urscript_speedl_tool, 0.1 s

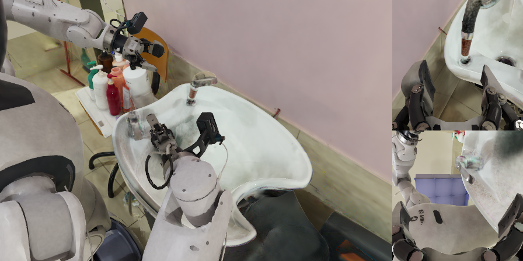R -88 484 464, -38 31 87, 32 93 -19, 126. L -119 462 785, 92 35 -17, -27 26 -93, 70. Camera 945, 0 71 71, 100 0 0

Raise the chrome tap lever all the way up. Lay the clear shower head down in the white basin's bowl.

speedl(in_tool([-0.059, 0.025, 0.154, 0.30, -0.27, 0.38]), a=5) # right
rq_move(0) # right
speedl(in_tool([-0.024, 0.063, 0.147, -0.11, 0.22, 0.17]), a=5) # left
rq_move(114) # left
